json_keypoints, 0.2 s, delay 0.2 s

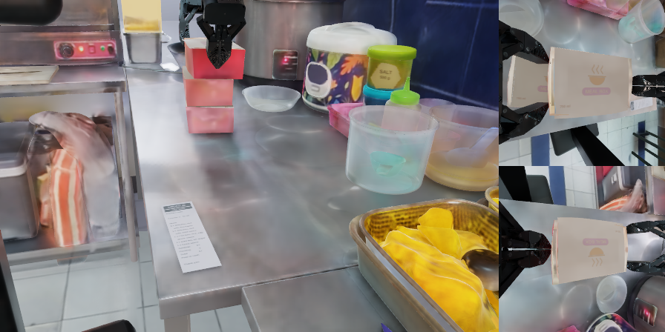R 334 45 209, 11 46 -88, 97 -24 -1, 0. L 383 249 194, -10 -47 -88, -98 21 0, 75. Camera -42 -861 399, 41 81 -41, 90 -44 3
{"right": {"points": [321.7, -10.5, 314.2, 324.6, 47.4, 208.7, 344.1, 42.6, 208.5]}, "left": {"points": [395.3, 304.8, 299.3, 336.2, 258.7, 194.2, 429.4, 238.4, 193.9]}}

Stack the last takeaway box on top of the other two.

{"right": {"points": [324.2, 23.4, 320.1, 329.3, 83.9, 216.1, 348.6, 79.0, 216.1]}, "left": {"points": [402.7, 323.9, 301.8, 341.8, 277.9, 197.9, 433.0, 254.3, 197.7]}}
